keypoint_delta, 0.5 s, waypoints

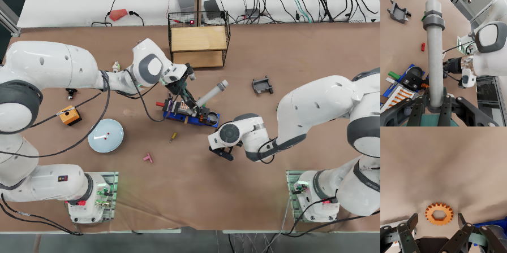R 174 1041 298, 12 97 22, -89 0 46, 83. L 10 845 388, 58 71 -40, 18 -59 -79, 28. Camera 1055, -2 94 33, 100 2 0

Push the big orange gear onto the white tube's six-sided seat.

R499506500497500502504500498 L500500500494517522505484478
